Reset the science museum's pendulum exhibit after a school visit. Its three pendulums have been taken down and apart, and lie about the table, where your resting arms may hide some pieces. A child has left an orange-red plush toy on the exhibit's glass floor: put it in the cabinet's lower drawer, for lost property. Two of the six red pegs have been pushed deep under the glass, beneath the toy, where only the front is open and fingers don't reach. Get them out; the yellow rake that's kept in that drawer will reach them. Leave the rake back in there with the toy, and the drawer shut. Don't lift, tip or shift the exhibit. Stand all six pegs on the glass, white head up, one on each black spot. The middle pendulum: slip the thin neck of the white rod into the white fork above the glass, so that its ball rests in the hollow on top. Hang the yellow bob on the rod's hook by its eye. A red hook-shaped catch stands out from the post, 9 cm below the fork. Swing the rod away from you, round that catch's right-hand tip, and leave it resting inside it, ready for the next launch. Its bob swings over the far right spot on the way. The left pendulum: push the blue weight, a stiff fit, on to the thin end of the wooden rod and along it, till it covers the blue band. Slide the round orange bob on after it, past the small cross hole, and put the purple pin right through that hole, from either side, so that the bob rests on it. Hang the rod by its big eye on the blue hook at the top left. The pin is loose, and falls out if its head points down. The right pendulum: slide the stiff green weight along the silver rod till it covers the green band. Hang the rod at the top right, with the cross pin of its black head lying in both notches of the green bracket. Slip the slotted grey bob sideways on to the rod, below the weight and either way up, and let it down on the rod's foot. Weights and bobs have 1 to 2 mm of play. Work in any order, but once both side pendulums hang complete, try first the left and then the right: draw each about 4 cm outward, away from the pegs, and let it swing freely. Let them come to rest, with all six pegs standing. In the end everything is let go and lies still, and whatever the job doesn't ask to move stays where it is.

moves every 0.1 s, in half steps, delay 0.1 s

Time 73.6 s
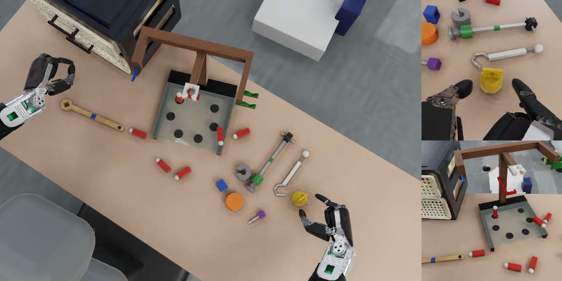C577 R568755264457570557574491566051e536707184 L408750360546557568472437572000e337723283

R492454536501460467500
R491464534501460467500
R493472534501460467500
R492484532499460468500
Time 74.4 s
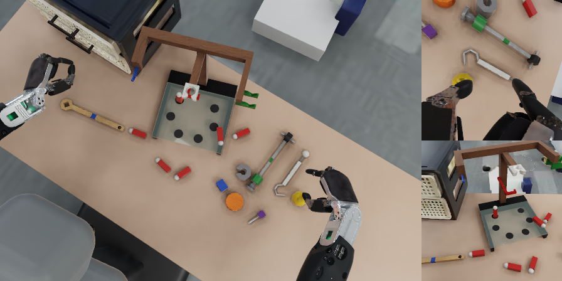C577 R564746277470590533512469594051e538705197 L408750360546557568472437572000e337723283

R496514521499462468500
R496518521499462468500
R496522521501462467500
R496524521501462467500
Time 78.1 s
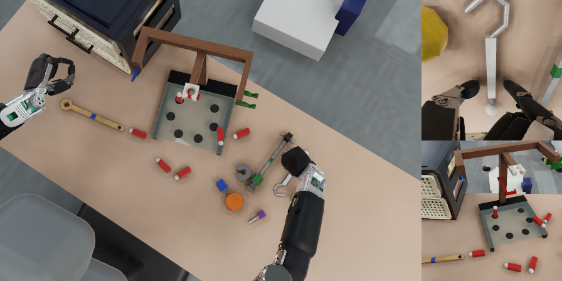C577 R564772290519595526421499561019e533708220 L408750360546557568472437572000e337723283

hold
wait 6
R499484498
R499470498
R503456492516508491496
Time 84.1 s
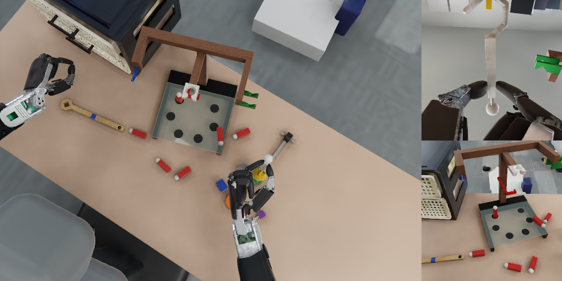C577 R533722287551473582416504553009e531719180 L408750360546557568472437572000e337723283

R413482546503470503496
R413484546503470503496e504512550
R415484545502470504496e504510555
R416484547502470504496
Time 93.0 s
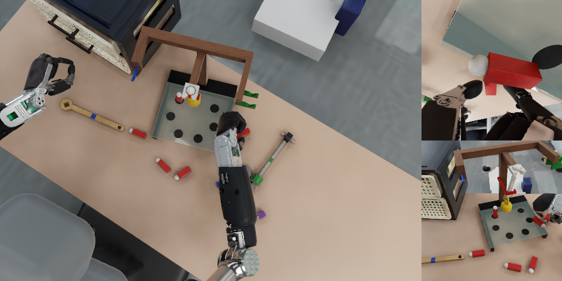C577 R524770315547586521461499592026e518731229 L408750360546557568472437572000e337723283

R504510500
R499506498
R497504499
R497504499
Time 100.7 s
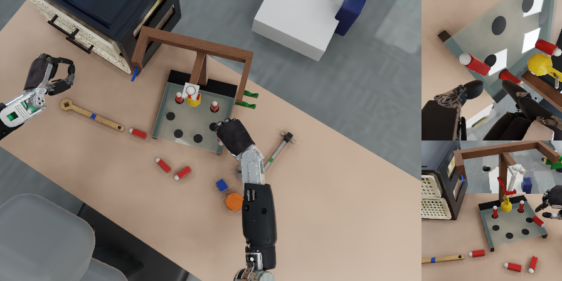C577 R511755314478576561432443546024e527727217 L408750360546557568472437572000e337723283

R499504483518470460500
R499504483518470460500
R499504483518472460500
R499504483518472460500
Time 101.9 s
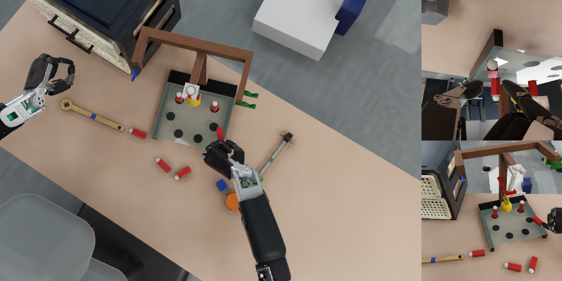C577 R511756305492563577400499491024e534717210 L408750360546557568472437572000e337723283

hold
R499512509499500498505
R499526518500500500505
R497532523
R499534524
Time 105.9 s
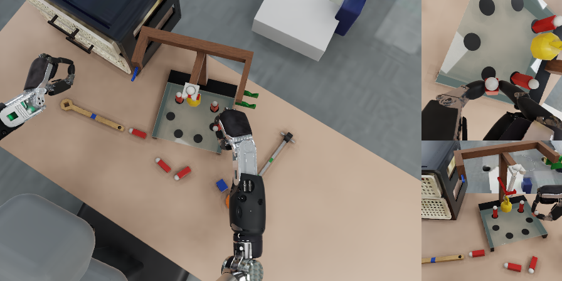C577 R507756316471588536489459591015e520732224 L408750360546557568472437572000e337723283

R496496506480536535490e505490507
R501496508479536533490
R497496508478536535490
R495494509478536535490
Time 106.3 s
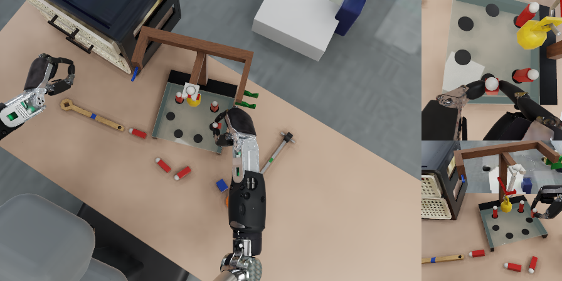C577 R506755318457585532524476594015e520732225 L408750360546557568472437572000e337723283

R496496506481534532490e500496504
R496500506482530529490e505492502
R502514504487518516490
R502524504495510509490
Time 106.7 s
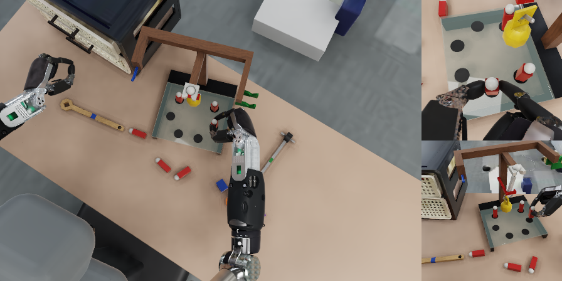C577 R505755319447578532547497588015e519733226 L408750360546557568472437572000e337723283

R501524502498504505490
R500520500
R500510500e506494499
R500504500e508492499
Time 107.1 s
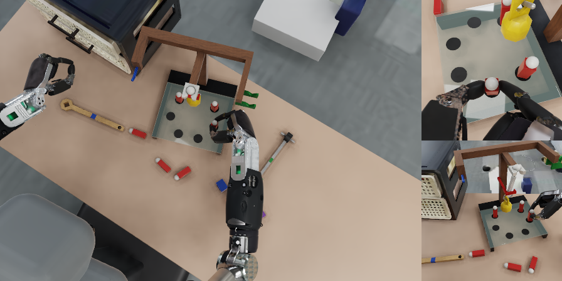C577 R505759319445577532550499587015e518734227 L408750360546557568472437572000e337723283

R504502500
hold
hold
hold
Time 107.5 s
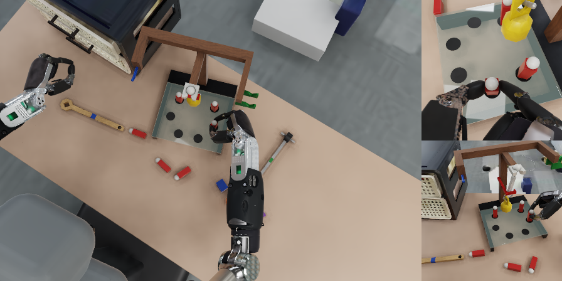C577 R505759319445577532550499587015e519733227 L408750360546557568472437572000e337723283

R502502499500502500521
R502502499500502500521
R502500499500500500511
R500498500500500500505
hold
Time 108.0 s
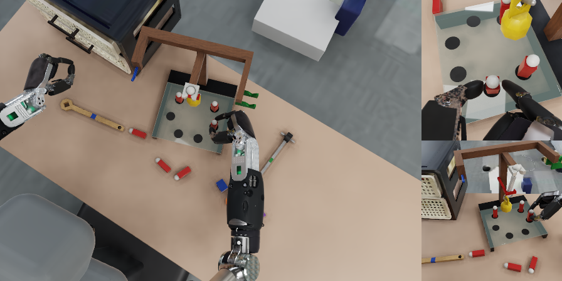C577 R505759319445577532550499586024e519733226 L408750360546557568472437572000e337723283

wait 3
R507484497
R516470491
R511458474501492493500
R502454458503484486500
R470486441503472477500e539472455
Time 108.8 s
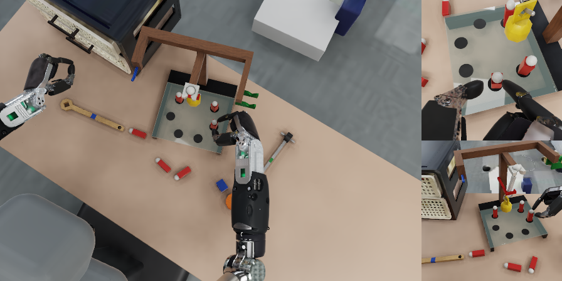C577 R507752315446579530546498589024e522730223 L408750360546557568472437572000e337723283

R443518427504462468500e536474452
R437530429502458464500
R443524437502458464500
R452520449502460464500
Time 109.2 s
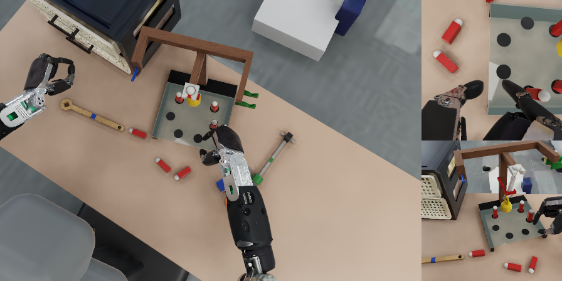C577 R496755302459589519519488597024e528725216 L408750360546557568472437572000e337723283

R460518456502460464500
R467512464502460464500e519452514
R471510469502460464500e518446521
R476508475501458462500
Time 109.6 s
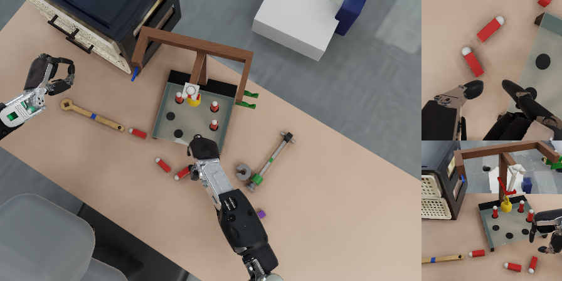C577 R488759292480597511487486598024e531719216 L408750360546557568472437572000e337723283

R477510477501460462500
R478508479503462466500
R478508479500464470500e500460530
R483506486501474476500e500458530
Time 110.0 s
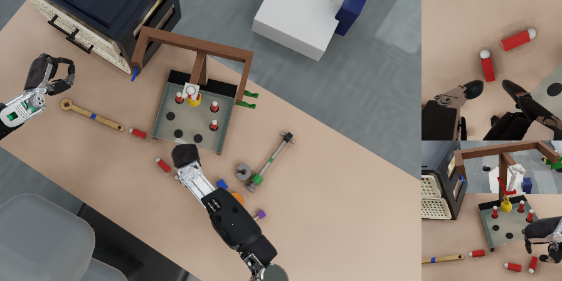C577 R484761287503600509456493590024e532713220 L408750360546557568472437572000e337723283

R490502491503480481500
R493502494502486488500
R494502496501490491500
R495500498500496496500e499480513
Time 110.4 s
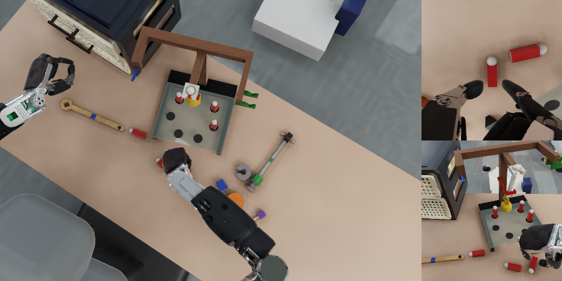C577 R482762285514598511445499583024e532707224 L408750360546557568472437572000e337723283

R496500500e499480509
R502498504
hold
hold
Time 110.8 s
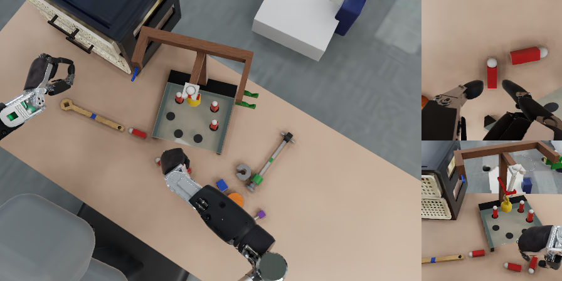C577 R481762285515598511444499583024e532705226 L408750360546557568472437572000e337723283

hold
R503516501500500500505
R503534501500500500505
R502542499
R503542501e495506509
R503532501e496498511
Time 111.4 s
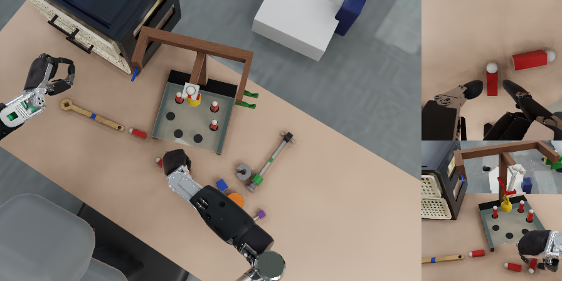C577 R482768285515598511444499583025e531707226 L408750360546557568472437572000e337723283

R503520501
R500510500
R498504501
hold
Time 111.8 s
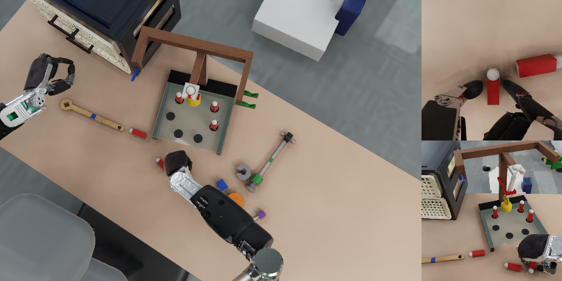C577 R483772285515598511444499583025e530707228 L408750360546557568472437572000e337723283

hold
hold
R500500500500500500472
R500500500500500500472
R500500500500500500489
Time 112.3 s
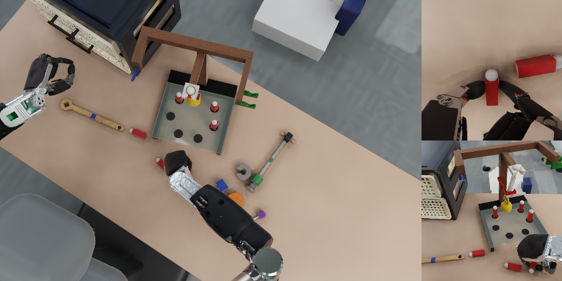C577 R482772286515598511444499583015e530707228 L408750360546557568472437572000e337723283

R500500500500500500490
R500500500500500500490
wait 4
R500484500
R500466500501502502490
R505464511509514516490
R510472518515526526490
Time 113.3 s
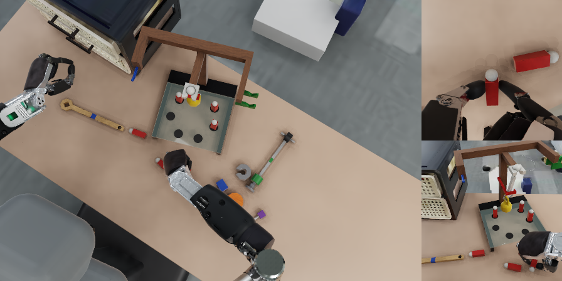C577 R482768286512599512446497584015e531706226 L408750360546557568472437572000e337723283

R514484518516534532490
R512488519518536536490
R512490519518538536490
R512490517518538536490
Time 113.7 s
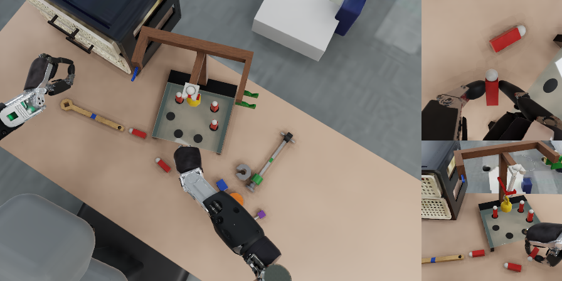C577 R484764291493597525471474592015e534710219 L408750360546557568472437572000e337723283

R511492515518536538490
R511492515518536538490
R511492515518538536490
R508492514518538536490
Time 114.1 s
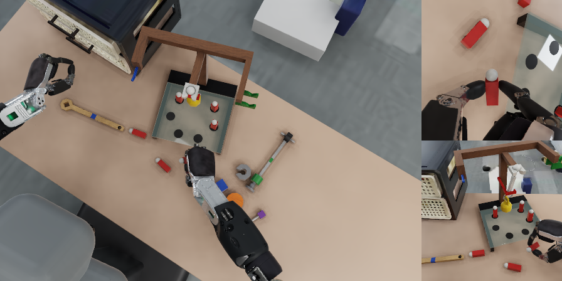C577 R487762295476587543506458590015e533717211 L408750360546557568472437572000e337723283

R508494514518536538490
R506494515518536538490
R506494515518536538490
R506492515518536538490
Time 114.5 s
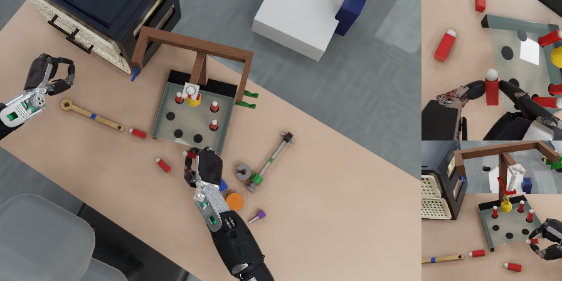C577 R489760299469572562542452577015e530727204 L408750360546557568472437572001e337723283

R506492515518536538490
R506492515518536538490
R507492517518536538490
R507492517518536538490
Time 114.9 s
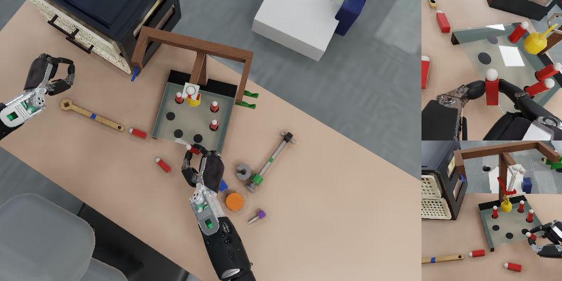C577 R490758302471553580573458554015e522738199 L408750360546557568472437572001e337723283

R508492518518536538490
R508492518518536538490
R509492520518536538490
R509492520518536538490e410554508
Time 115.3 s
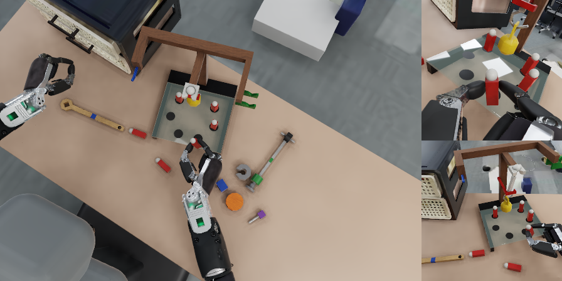C577 R492755306483534592593476526015e509750199 L408750360546557568472437572001e337723283

R509494520518534536490e405548512
R510496518516530532490
R506510513510518519490
R501524506504510509490e452514505
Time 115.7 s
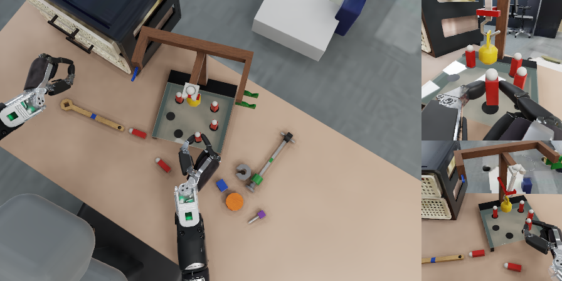C577 R494755310498520598600497503015e493758201 L408750360546557568472437572001e337723283

R501524502502504504490e456512499
R500520500
R502510499
hold
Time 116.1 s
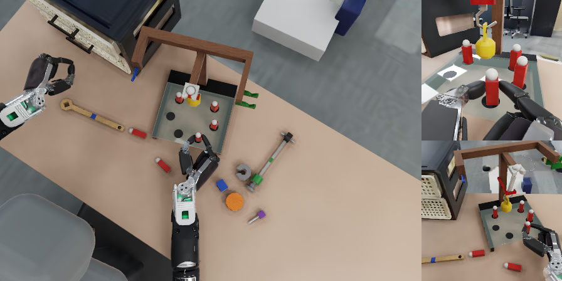C577 R495759311500518598600500500015e487760201 L408750360546557568472437572001e337723283

hold
hold
R500500500500500500521
R500500500500500500521
R500500500500500500511
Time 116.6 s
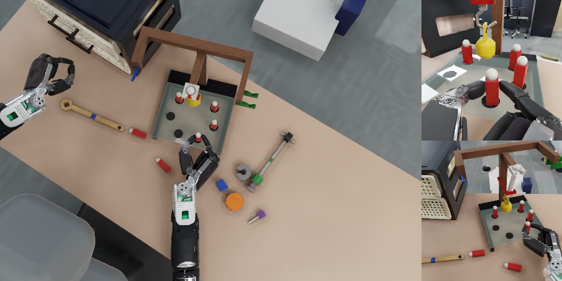C577 R495759311500518598600500500019e487760201 L408750360546557568472437572001e337723283

R500500500500500500505e487502501
Re487502501
hold
hold
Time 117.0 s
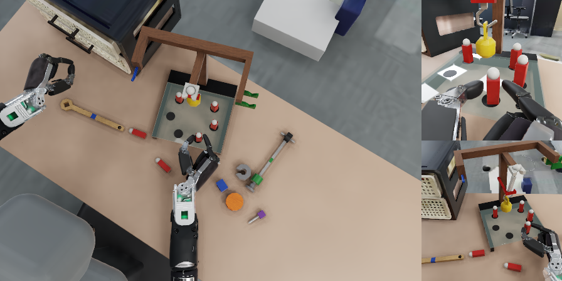C577 R494759311500519598600500500024e486760201 L408750360546557568472437572001e336723283

hold
hold
R499492487 L514506483492506501532
R500486474 L529510466485512504532
R510476457 L549514446477522508519
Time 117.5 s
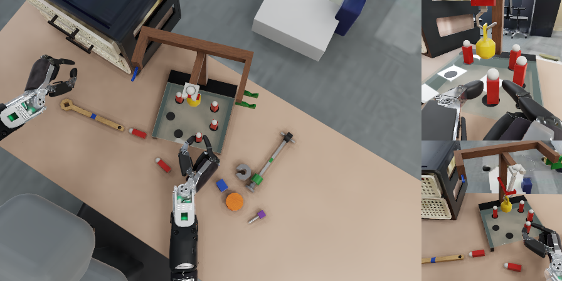C577 R495758309501518598600500499024e486760199 L409752358548560564475440576016e337723283

R520468446e491500449 L559516435472528510506
R552460449e504496455 L569518427467532510500
R579458455 L573518421465534510500
R589454460 L575518420465534510500
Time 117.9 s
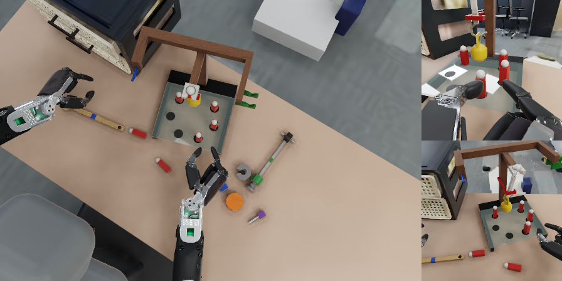C577 R502751299500518598600500500024e487759191 L422756344553576537496458591026e339721287

R587456460 L575520420465534509500
R580458464 L572520424467532510500
R574464469 L565520429468530512500
R555474476 L553514445475522507500
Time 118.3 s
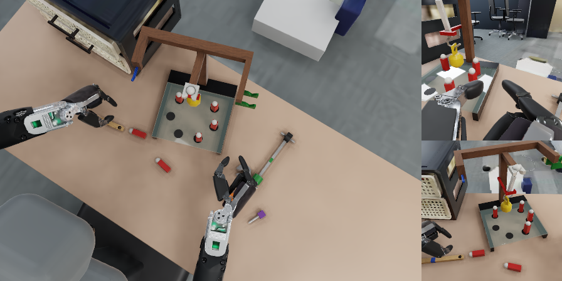C577 R519742291500518598600500500024e495756186 L436760327552586503522484596026e346720292

R540480483 L539510459483516505500
R527486486 L530510468487512506500
R521490489 L527508476488510503500
R511496495 L514504487492506501500
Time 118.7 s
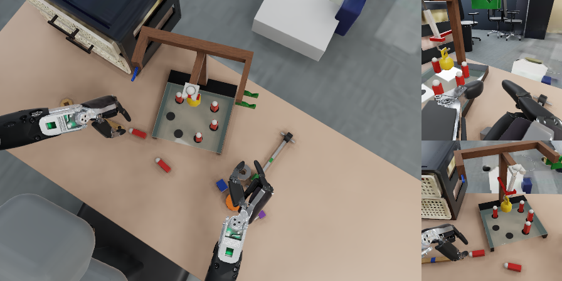C577 R527738288500518598600500500024e498754184 L444762318547587486533497594026e353720295

R504500498 L505500496e505490507
hold
hold
hold
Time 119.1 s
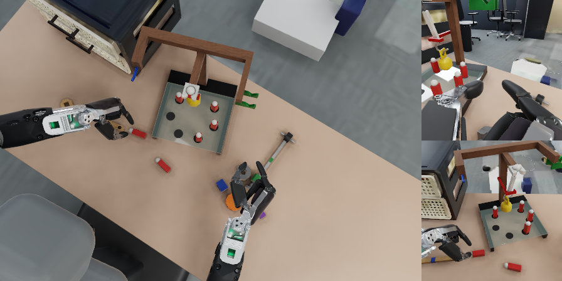C577 R528737288501518598600500499024e499754184 L445763317547587483535500594026e355720296

hold
L504516500
L510532498
L514540492
L514540492
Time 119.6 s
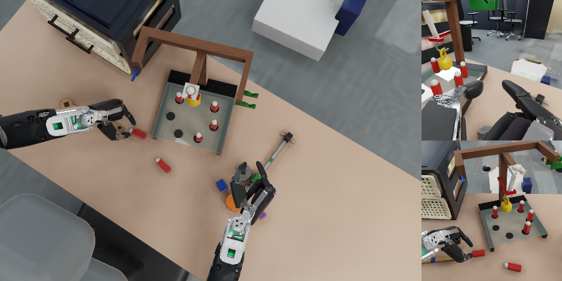C577 R528737288500518598600500500024e499754184 L447767317547587483535499594026e356721296

L510530493
L507520495
L504510498
L503504497
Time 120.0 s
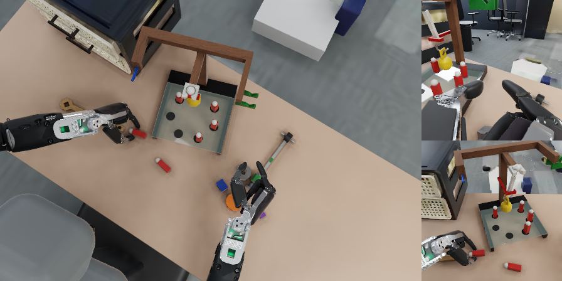C577 R528737288500518598600500500024e499754184 L448772316547587483535500594026e359724295

hold
hold
L501502497500500500471
L501502497500500500471
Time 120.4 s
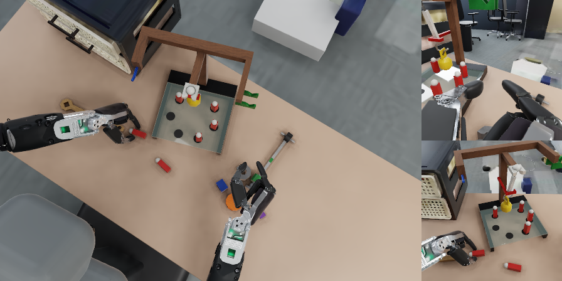C577 R528737288501518598600500500024e499754184 L448772316547587483535500594020e359724295

L501502497500500500491
L499502498500500500491
L499502498500500500491
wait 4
L500484500501502502491
L500468500
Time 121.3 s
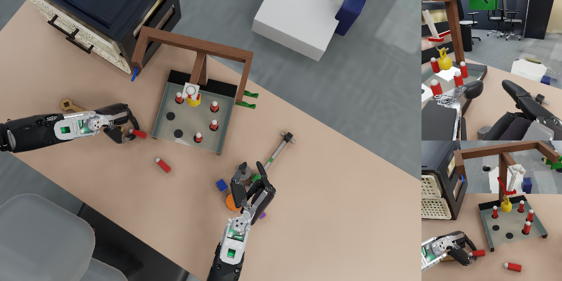C577 R528737288501518598600500500024e499754184 L449772316547587483535500594015e359723295

L511454511514516503491
L520454516527530506491
L525456518534536507491
L524462520534540509491
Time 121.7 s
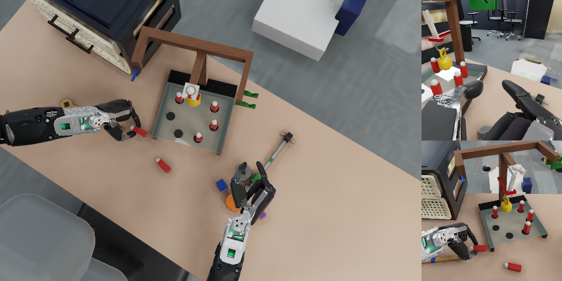C577 R528737288501518598600500500024e499754184 L451764317541590487549490587015e361717299

L524466520535540511491
L525466522537540510491
L524468520537538510491
L526470519538536512491
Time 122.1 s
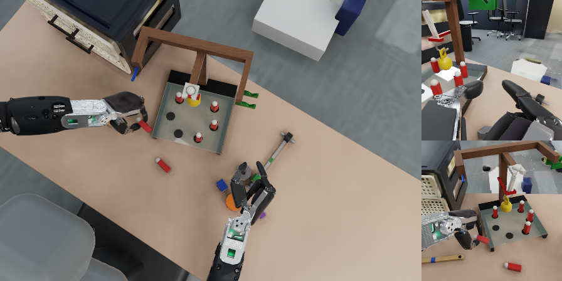C577 R528737288501518598600500500024e499754184 L456758321531595500574475563015e368707304

L526476515540536511491
L527478512541536511491
L524484511541534511491
L526486511541534511491
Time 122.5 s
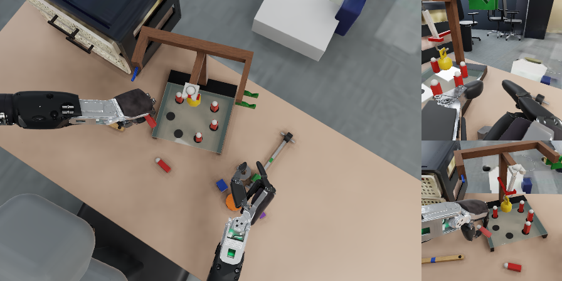C577 R528737288501518598600500500024e499754184 L461754324526594521589468532015e374700307

L525490509543532510491
L525490507545532509491
L524494505543532510491
L526496504543530508491
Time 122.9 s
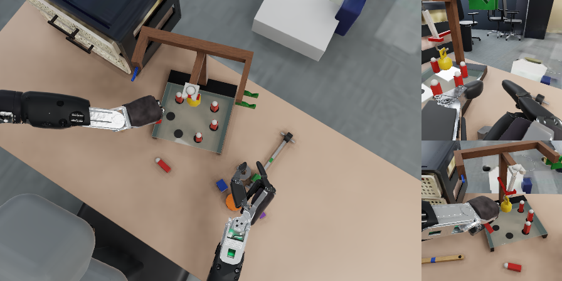C577 R528737288501518598600500500024e499754184 L465753326526586545596471500015e381695307

L524498505544530507491
L522498506547530508491
L522498506547528508491
L524498505545528509491
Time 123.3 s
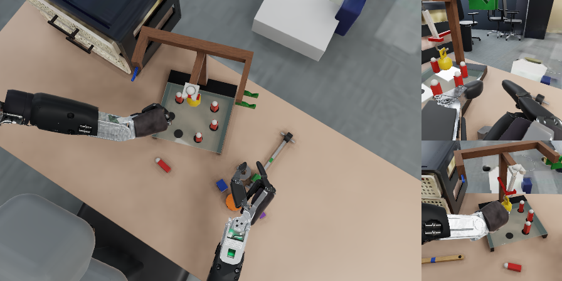C577 R528737288501518598600500500025e499754184 L470753326534569564594482470015e387691306

L522500506540526507491
L519502505535522505491
L512514503521514504491
L508524503510506502491
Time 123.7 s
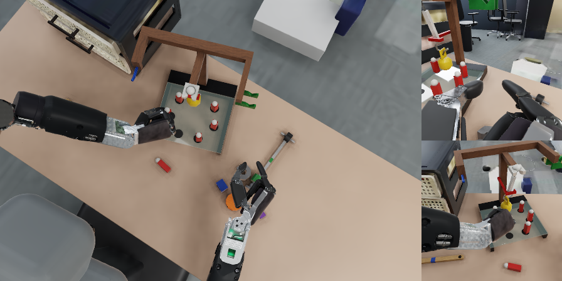C577 R528737288501518598600500500025e499754184 L474754327543552574587497451015e393690305

L503522503
L503516501
L503506501
hold
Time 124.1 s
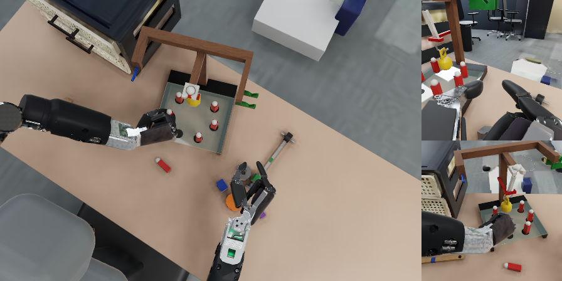C577 R528737288501518598600500500025e499754184 L474758327544550575587499450015e395692305

hold
hold
L500502500500500500522
L500502500500500500522
L500502500500500500514
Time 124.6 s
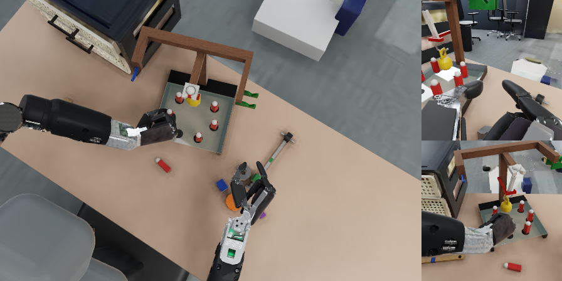C577 R528737288501518598600500500025e499754184 L474758327544550575587499450019e395693305

L501498502500500500505
hold
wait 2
L495486489
L489474479
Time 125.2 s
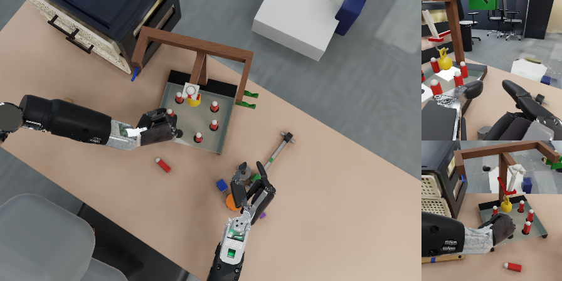C577 R528737288501518598600500500025e499754184 L474758327543550575587500450025e395692305

L482466462490494498500
L477466451479488496500
L485484459465480495500
L491502469457474492500
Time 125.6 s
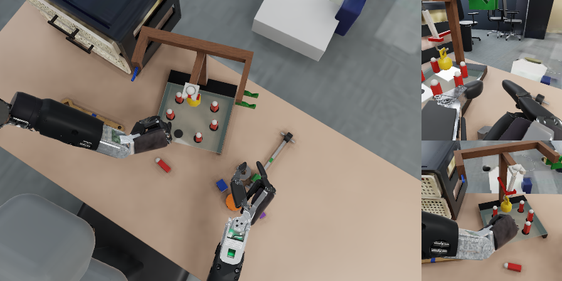C577 R528737288501518598600500500025e499754184 L471752319539558572590493457025e391688306

L493512473454472494500
L492512475454470494500
L492510477454470494500
L493512479454472494500
